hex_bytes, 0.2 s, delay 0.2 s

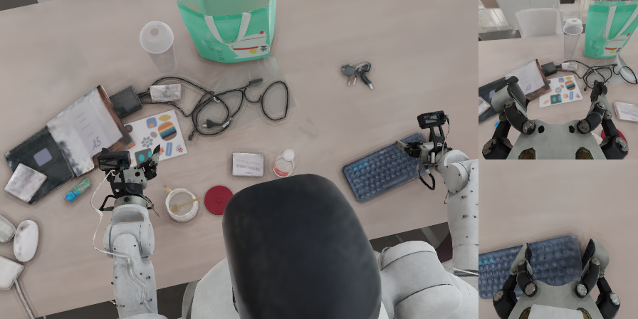R 517 1312 374, -25 75 61, 97 14 21, 102. L -270 1116 297, -9 27 96, 99 -1 10, 120. Camera 1332, 0 97 23, 100 0 0

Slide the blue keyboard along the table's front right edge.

7E27C67FC8008008002A1800800800800800800000
